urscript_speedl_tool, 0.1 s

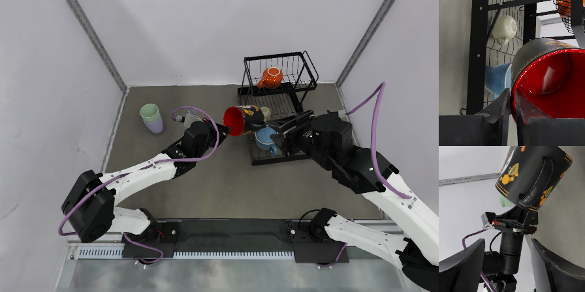R 138 522 347, -37 43 82, 30 89 -34, 48. L 5 655 442, 41 34 84, 50 -86 11, 5. Camera 859, -3 87 49, 100 3 0

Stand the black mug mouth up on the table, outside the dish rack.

speedl(in_tool([0.060, 0.053, 0.060, 0.17, -0.24, -0.73]), a=5) # right
rq_move(112) # right
speedl(in_tool([0.063, -0.034, 0.042, 0.43, -0.15, 0.59]), a=5) # left
rq_move(254) # left
